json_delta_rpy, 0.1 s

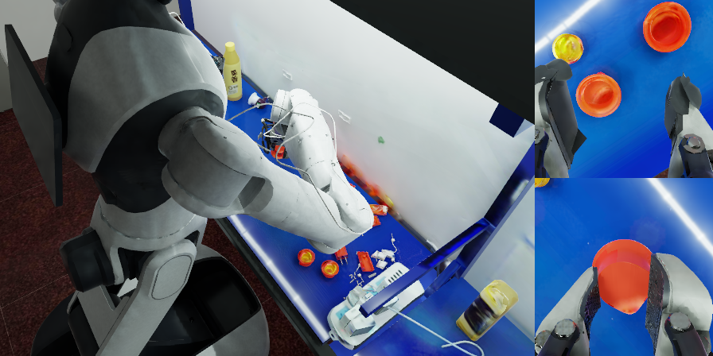R 347 57 79, 13 40 -91, 73 -66 -18, 29. L 257 325 102, 36 -31 -88, -56 -82 6, 53. Camera -170 -635 941, 37 54 -75, 82 -57 0

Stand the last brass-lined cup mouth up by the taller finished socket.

{"right": {"position": {"x": -0.7, "y": -4.0, "z": 6.0}, "rotation": {"roll": 1.8, "pitch": 1.3, "yaw": -0.6}, "grip": 0.12}, "left": {"position": {"x": 2.6, "y": -12.7, "z": 8.1}, "rotation": {"roll": -1.4, "pitch": -1.1, "yaw": -0.8}}}
